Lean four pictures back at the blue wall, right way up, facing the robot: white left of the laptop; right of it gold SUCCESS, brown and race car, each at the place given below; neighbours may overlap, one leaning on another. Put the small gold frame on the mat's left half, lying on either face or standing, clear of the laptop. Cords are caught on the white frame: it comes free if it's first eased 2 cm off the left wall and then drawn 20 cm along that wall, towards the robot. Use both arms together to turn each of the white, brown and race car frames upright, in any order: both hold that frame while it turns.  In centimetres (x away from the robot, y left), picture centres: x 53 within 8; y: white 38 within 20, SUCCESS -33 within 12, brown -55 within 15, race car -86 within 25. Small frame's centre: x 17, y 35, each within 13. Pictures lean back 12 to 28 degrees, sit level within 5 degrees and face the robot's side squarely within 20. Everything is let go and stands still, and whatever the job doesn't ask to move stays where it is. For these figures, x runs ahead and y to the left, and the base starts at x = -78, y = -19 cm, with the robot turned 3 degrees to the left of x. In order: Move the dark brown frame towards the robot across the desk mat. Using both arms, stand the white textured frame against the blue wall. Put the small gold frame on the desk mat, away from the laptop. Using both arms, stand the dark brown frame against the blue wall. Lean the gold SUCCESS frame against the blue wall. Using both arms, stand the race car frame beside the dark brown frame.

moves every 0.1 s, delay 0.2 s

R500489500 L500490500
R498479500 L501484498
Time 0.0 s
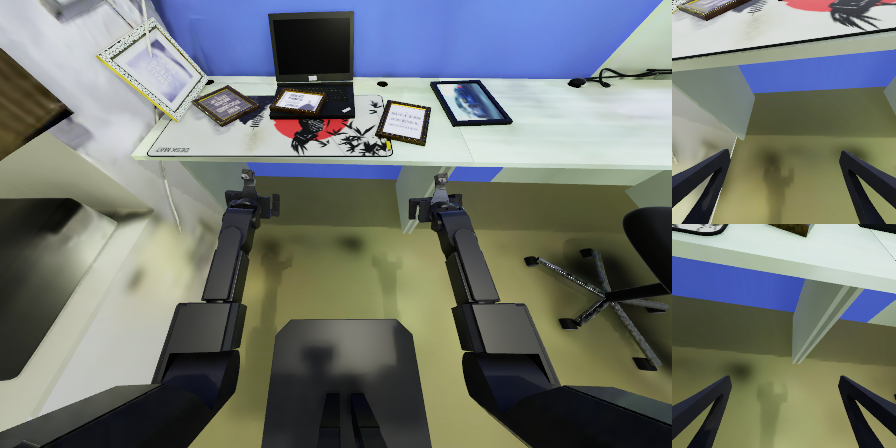C559 R573631354507556582599486502099e581605237 L438626355490552585599515502099e433604237

R497461502502497500489 L503465499500502500489
R496448504503495499489 L504453500501504501489
R498447506503489497483 L507449504501510503485
R495450509503483497489 L512454503498515505491
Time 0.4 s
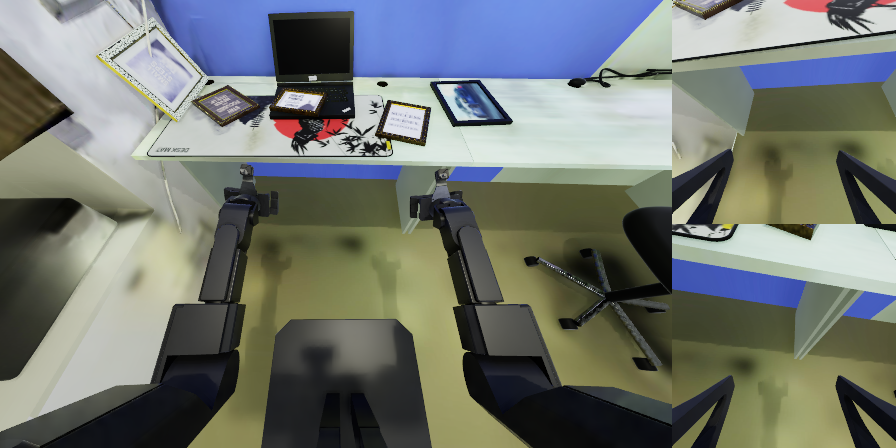C559 R571625352505560580599486504091e582604237 L439620353491556582599515500091e432604238

R498466509503482495480 L512470502497517506480
R495479507502482495486 L516482502497518506484
R491491505499481495485 L515493500495517506485
R492493506499481495492 L516494500495517505493
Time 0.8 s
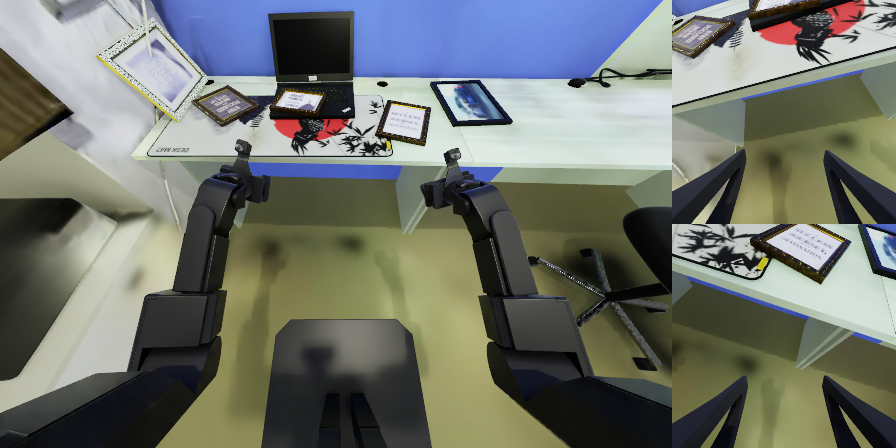C559 R570611354489559580595483526065e592600241 L444605354505559580596520479066e423600243

R496495506498482495488 L514496500494517506489
R497498505497482495492 L514498500494517506492
R495498506498482496488 L512501501494516507488
R496497506498482496492 L512502500493516507492
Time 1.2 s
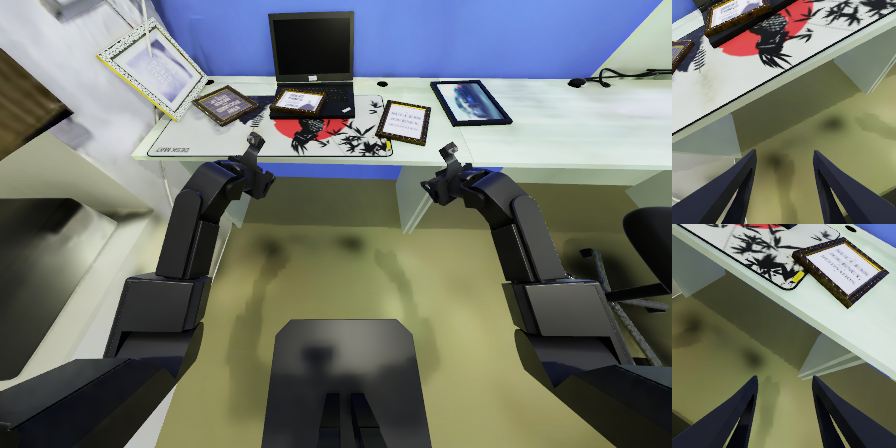C559 R565608354468562572580477555046e604592248 L452601354522566572583526451047e415594251

R496498505497482495488 L512501500492516506489
R497498506497483495492 L510501501493516506493
R496498506497483496488 L510502502493516506489
R497499505497482496492 L510503501492516507492
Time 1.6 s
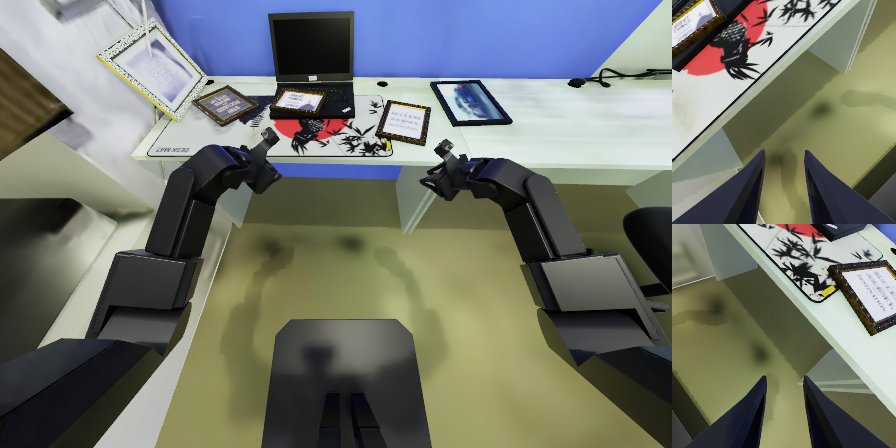C559 R562606355455565561563475573031e610586255 L459600354532573561568527432033e411589259

R498499506497483495488 L510502502493516507488
R499498506497483495492 L510501501493516506492
R494497506497483495483 L509502501492515506490
R493498508497484494487 L509503501492515507494
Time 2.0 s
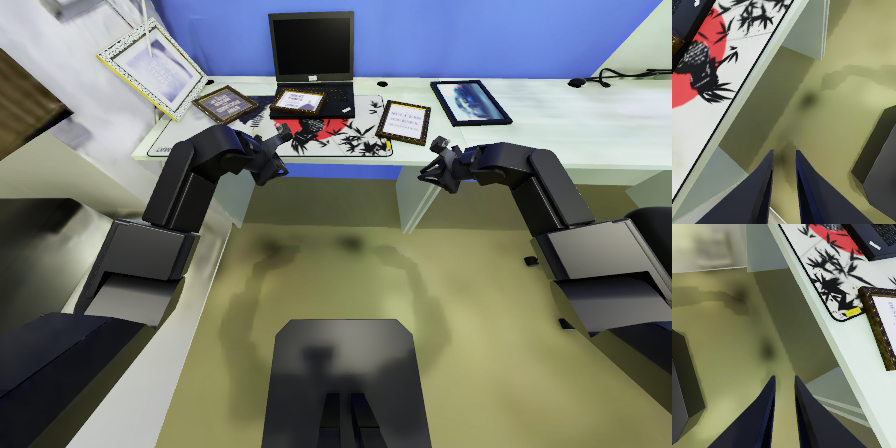C559 R557605356442569542535475590013e614576268 L466598354540581543543525413015e409580271

R482496509496484492500 L508503502493513506495
R472494511495485491500 L508503502494511505500e496474524
R452489512495484492500 L506504500495508503494e494476518
R443489512494485491500e466469552 L499504499496506505500
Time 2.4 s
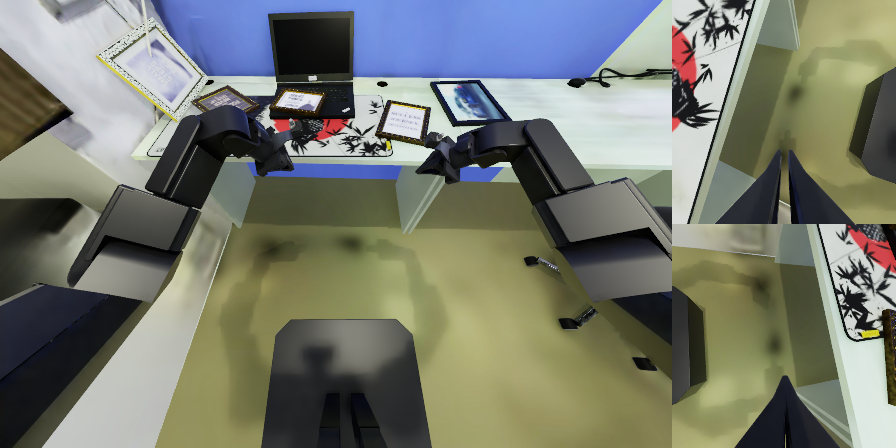C559 R555604358443578527514476596000e612568279 L471597354542586530524521405005e409573280

R448490512495487491500e467466548 L495505499497502503500
R458492511496489489500 L496506500
R468495507496493493500 L497506499e493490502
R473498505496495495500 L496506499e492489502
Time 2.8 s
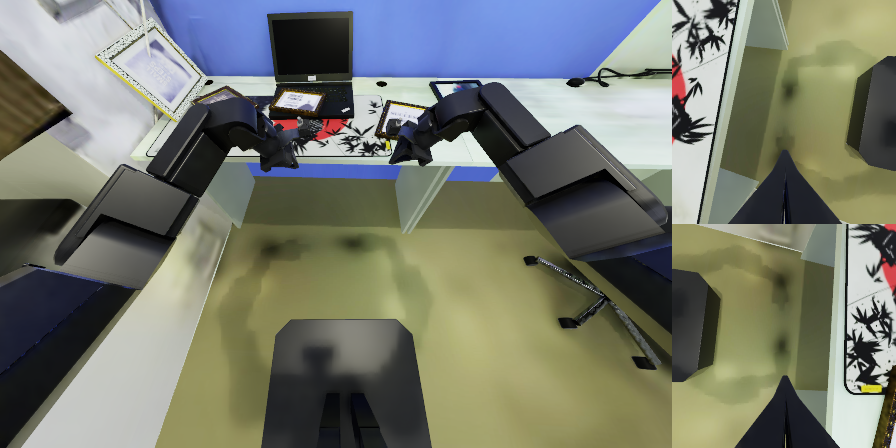C559 R534598362451587510490483598000e599557298 L473596354541588524516519403000e408567285

R488500502497497497500e489484513 L492504499
R495499502e497488507 L496502500
L499502500
L500502499
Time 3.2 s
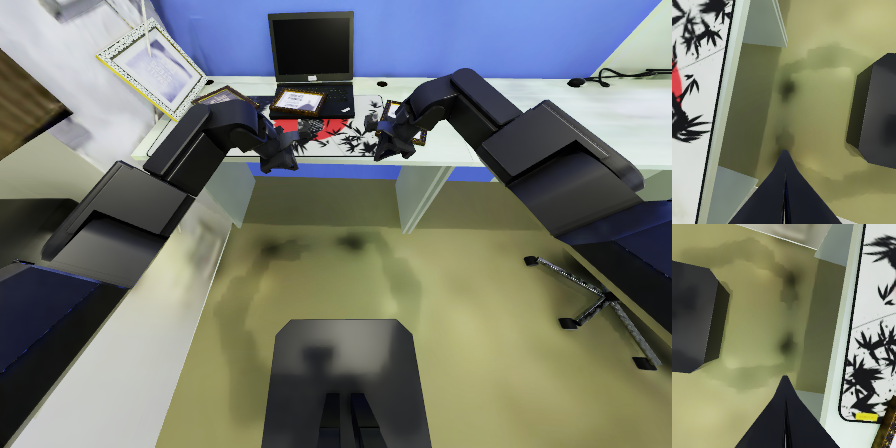C559 R527598363454589505484486598000e592552304 L472597354540589524516519403000e406565285

L500502499
hold
R500499502
R500498502
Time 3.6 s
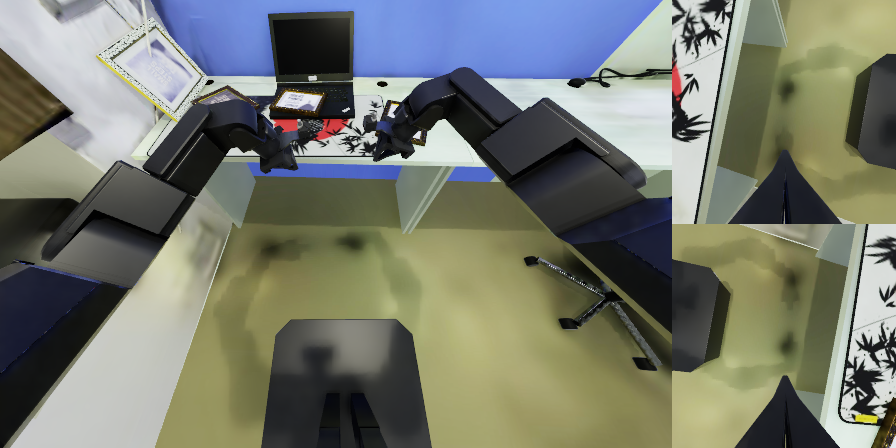C559 R527598363455589504483487598000e592551305 L472597354540589523516518403000e406565285

hold
hold
hold
hold
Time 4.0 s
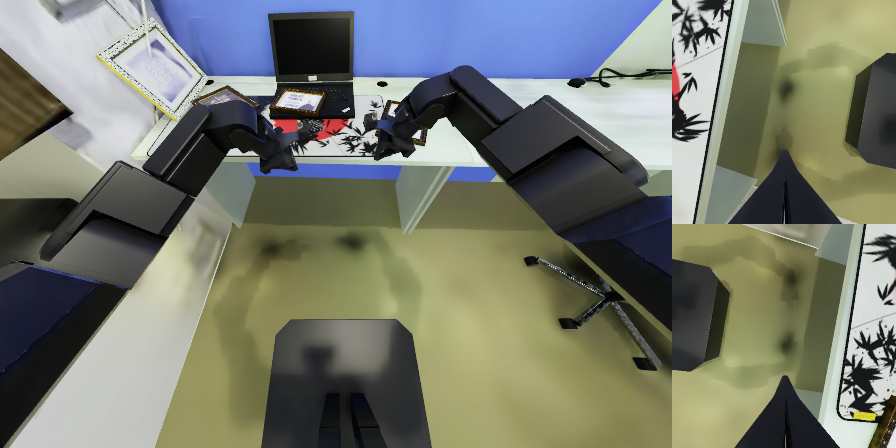C559 R527598363455589505484487598000e592551305 L472598354540589523516518403000e406565285

B505499503
B510498506
B515497509
B518496510
B520495511
B520494511
B520494511
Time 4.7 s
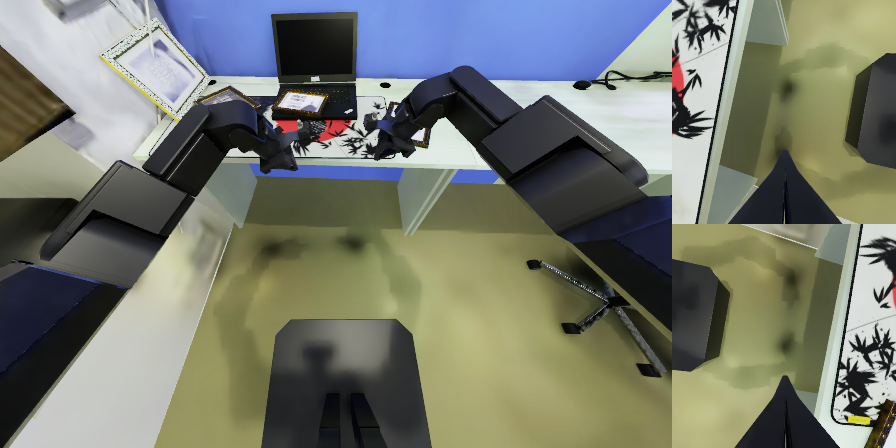C560 R527600360455589505484487598000e591553301 L472600351540589523516518403000e406567282

B520494510
B520495510
B520495511
B520495511
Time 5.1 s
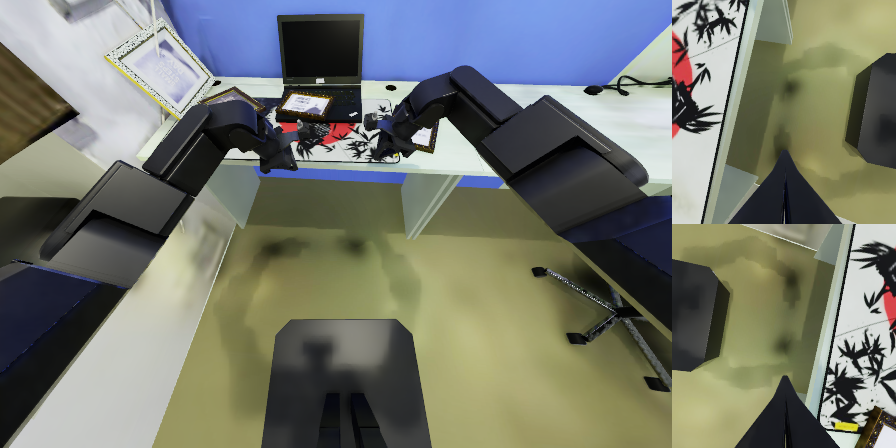C559 R527599362455589505484487598000e592552303 L472599353540589523516518403000e406566285

B520495511
B520494511
B520494511
B519494511
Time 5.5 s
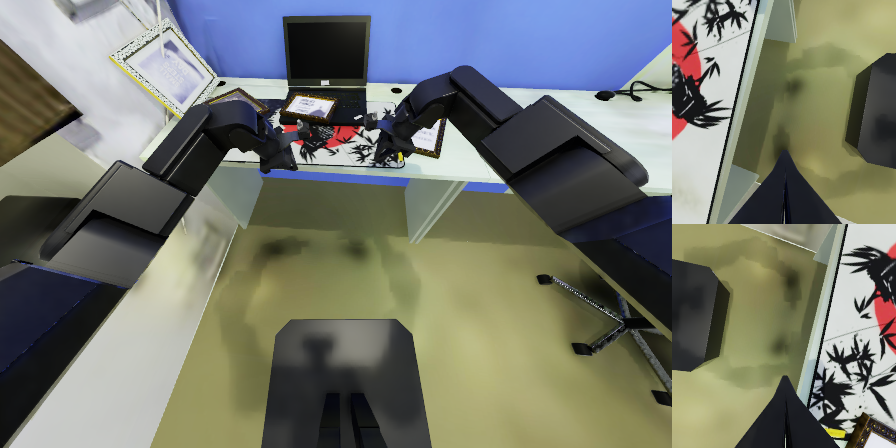C560 R528599362455589505485487598000e593552303 L473599353540589523515518403000e407566285

B519494511
B519495510
B520495510
B520495511
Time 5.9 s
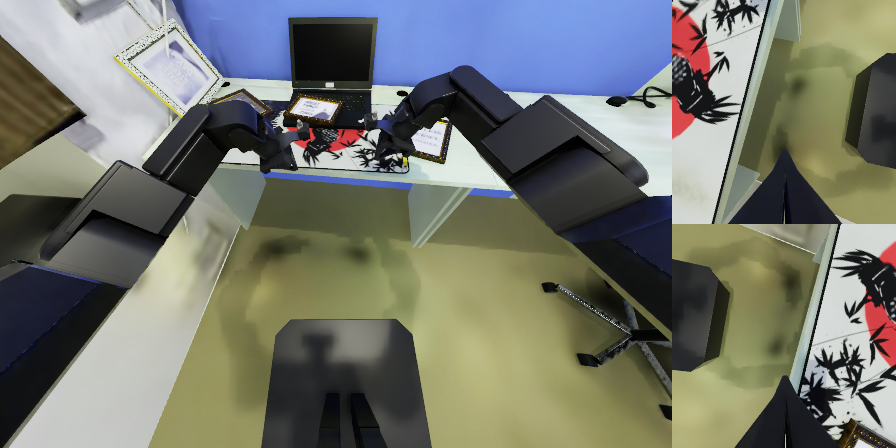C560 R526595362455589505484487598000e590548304 L471595353540589523516518403000e405562284

B520495511
B520494511
B520494511
B520494511
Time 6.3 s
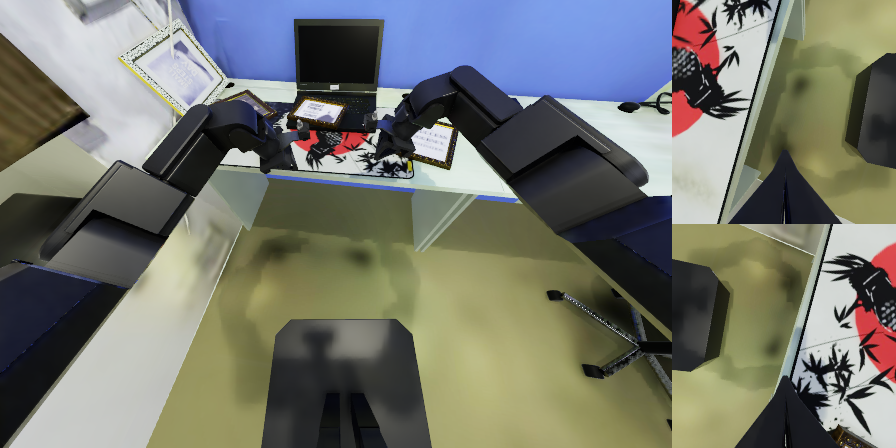C560 R527601358455589505484487598000e592554300 L472601349540589523516518403000e406568280

B520494510
B520495510
B520495511
B519495511
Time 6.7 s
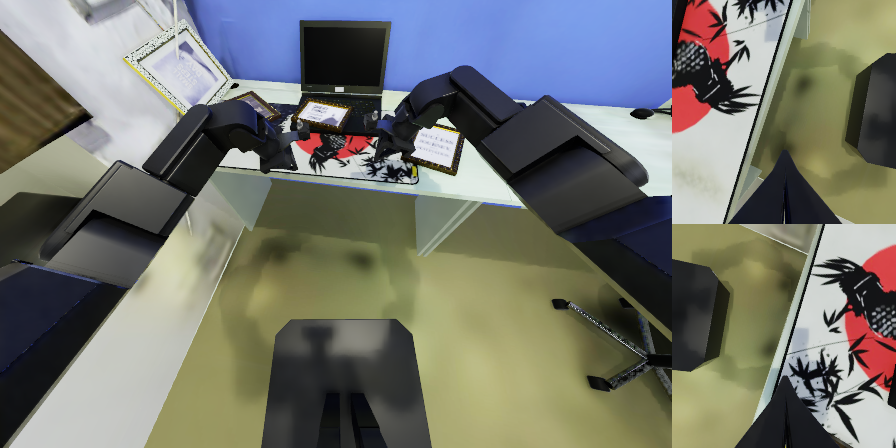C559 R526600361455589504483487598000e591553303 L471600352540589524517518403000e406567282

B519495511
B519494511
B519494511
B520494511
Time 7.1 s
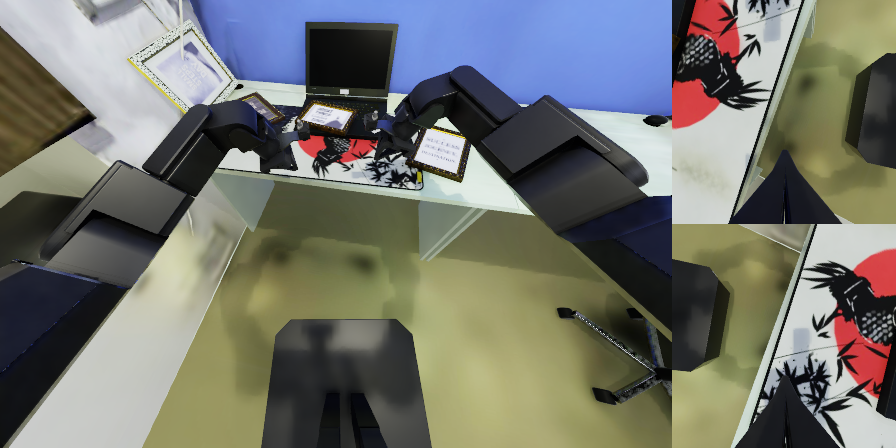C560 R524594361455589505484487598000e588547302 L469594351540589523516518403000e403561283

B520494511
B520495510
B520495510
B520495510
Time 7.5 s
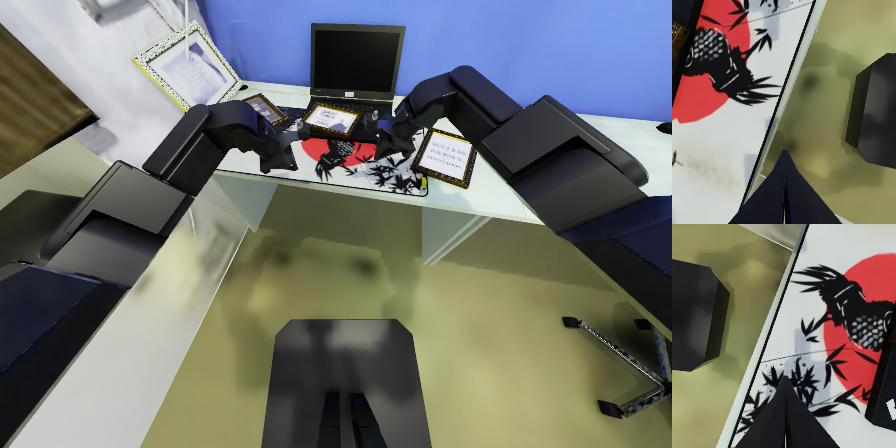C560 R529598357455589505484487598000e594551299 L474598348540589523516518403000e408565280

B520494511
B520494511
B519494511
B519494511
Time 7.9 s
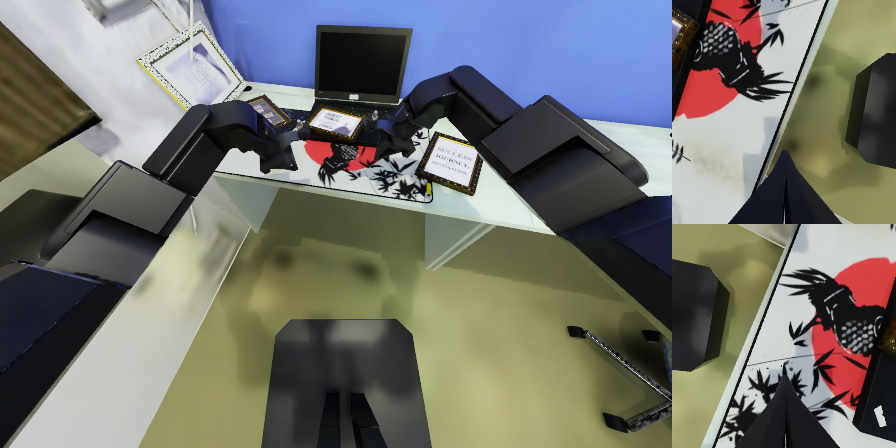C560 R528599360455589505485487598000e593552301 L473599352540589523515518403000e407566283

B519494511
B519495511
B520495511
B520495511
